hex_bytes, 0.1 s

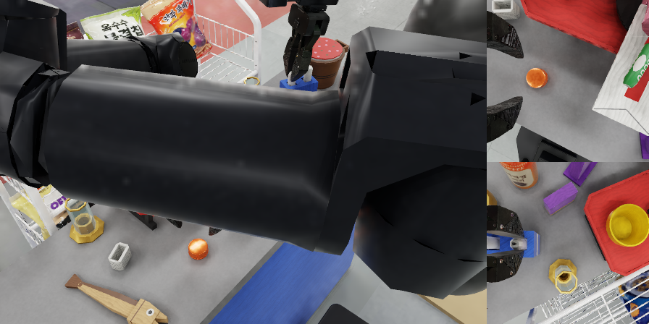R 118 601 893, -19 98 -9, -41 1 91, 18. L -87 647 472, 0 100 0, 96 0 -29, 60. Camera 726, 0 71 70, 100 0 0

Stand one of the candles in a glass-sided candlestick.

8147FF79D800800800FFF8008008008008008005BD
